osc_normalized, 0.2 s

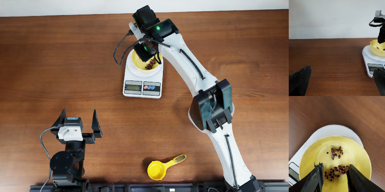R 501 37 109, 30 18 -94, 59 -81 3, 29. L 244 246 185, 99 1 -13, 1 -100 0, 95. Camera 41 31 905, 34 2 -94, -1 -100 -2

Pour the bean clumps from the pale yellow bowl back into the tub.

[-0.060, -0.137, 0.023, 0.074, 0.145, -0.312, 0.27, 0.000, 0.000, 0.000, 0.000, 0.000, 0.000, -1.00]
